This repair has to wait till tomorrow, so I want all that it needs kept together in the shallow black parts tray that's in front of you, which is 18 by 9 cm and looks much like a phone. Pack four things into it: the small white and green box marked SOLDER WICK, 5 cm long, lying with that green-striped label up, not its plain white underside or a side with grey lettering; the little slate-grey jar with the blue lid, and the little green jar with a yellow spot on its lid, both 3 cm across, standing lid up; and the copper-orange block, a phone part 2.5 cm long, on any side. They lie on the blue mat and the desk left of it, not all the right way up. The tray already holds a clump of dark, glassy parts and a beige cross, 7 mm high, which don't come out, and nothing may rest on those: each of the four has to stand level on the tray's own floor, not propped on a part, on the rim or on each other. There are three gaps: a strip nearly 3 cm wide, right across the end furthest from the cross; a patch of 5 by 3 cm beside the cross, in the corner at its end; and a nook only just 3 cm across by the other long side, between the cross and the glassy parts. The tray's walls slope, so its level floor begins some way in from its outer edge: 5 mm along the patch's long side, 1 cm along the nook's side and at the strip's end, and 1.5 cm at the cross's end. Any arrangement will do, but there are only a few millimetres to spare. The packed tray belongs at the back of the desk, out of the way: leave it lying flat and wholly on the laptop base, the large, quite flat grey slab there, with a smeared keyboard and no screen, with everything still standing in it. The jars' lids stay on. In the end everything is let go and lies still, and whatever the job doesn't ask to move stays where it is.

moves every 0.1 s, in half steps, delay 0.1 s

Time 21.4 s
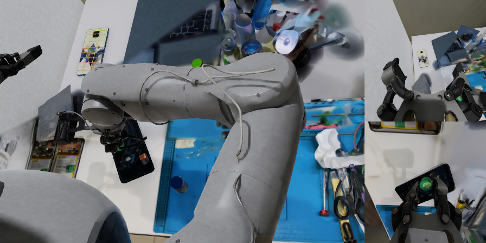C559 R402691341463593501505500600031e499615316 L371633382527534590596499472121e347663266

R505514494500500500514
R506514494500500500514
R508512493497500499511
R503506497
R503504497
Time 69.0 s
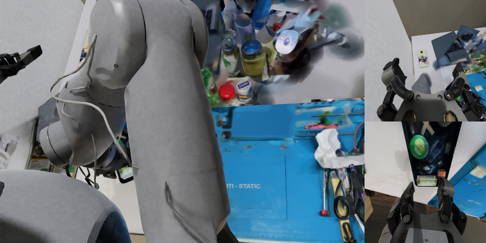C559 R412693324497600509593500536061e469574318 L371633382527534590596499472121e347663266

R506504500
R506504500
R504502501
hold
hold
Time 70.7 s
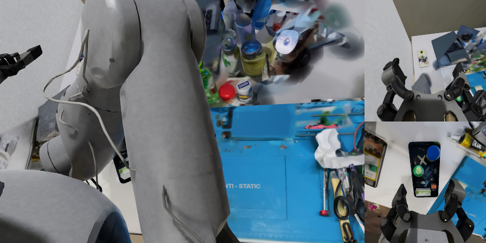C559 R410686336489591541593494537102e469570316 L371633382527534590596499472121e347663266

R497504511511498503516e485502498
R497506511511500501511e483502499
R498504513513498500500
R496502514511498503500
R497504511511500501500
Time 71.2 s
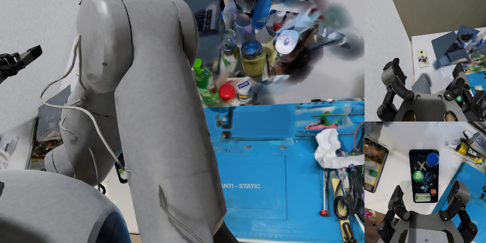C559 R410686340487586550593493537118e467571316 L371633382527534590596499472121e347663266

R498502507506500500500
R498504501
hold
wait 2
R499518498
R499534498
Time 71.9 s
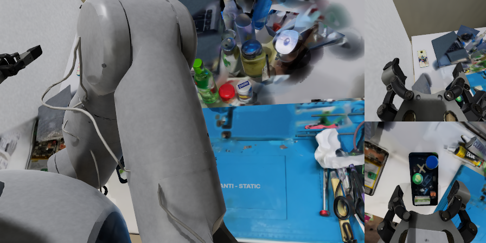C559 R409687341487584553593492537118e466573317 L371633382527534590596499472121e347663266

R499538498
R499524498
R500518500e504524507
R498518501e507524508
R500518500
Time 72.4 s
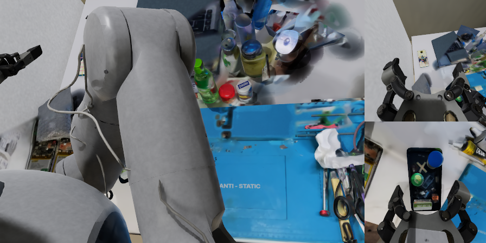C559 R409694341486584553592491537118e465579318 L371633382527534590596499472121e347663266

R501516502
R501514502
R500514500
R500514500
R500510500
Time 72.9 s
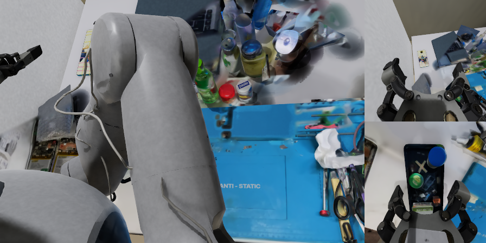C559 R409698341487584553593492537118e465583319 L371633382527534590596499472121e347663266

R498504501501500502460e508512504
R498502501501500502460e509510503
R500500500500500500464
R497500499500500500472
R498500501500500500472
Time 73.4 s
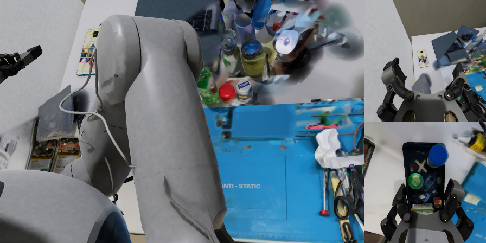C559 R410699341486584553592492537099e466584319 L371633382527534590596499472121e347663266

R498500501500500500472
R498480501
R500462500
R500452515
R506456525
R511462543
